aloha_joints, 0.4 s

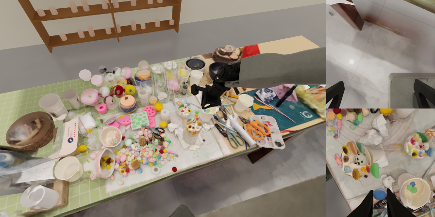R joints -55 -93 87 112 -50 -40 26, 406 -463 249, 19 19 -96, 70 -71 0, 17. L joints -27 50 -21 -108 65 30 -32, 327 330 21, 43 0 -90, 0 -100 0, 89. Torso joints -66. Base. Head -40 54. Camera 182 5 861, 44 -40 -80, -65 -76 2
[-0.463, 0.870, -0.371, -1.889, 1.127, 0.525, -0.559, 0.99, -0.955, -1.623, 1.512, 1.951, -0.865, -0.690, 0.452, 0.19, -0.066, 0.000, 0.000, 0.000, -0.696, 0.936]

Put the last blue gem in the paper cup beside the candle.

[-0.463, 0.870, -0.371, -1.889, 1.127, 0.525, -0.559, 0.99, -0.945, -1.605, 1.512, 1.818, -0.804, -0.670, 0.525, 0.03, -0.066, 0.000, 0.000, 0.000, -0.696, 0.935]
